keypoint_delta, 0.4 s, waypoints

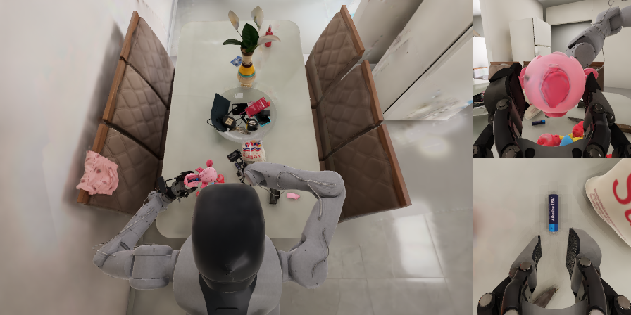R 10 1194 421, -30 86 41, 81 0 59, 30. L -215 1011 304, 80 -51 31, 36 0 -93, 68. Camera 1237, -1 93 38, 100 1 0

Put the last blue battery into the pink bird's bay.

R492528510497499498505499503 L500500500485500538515500462
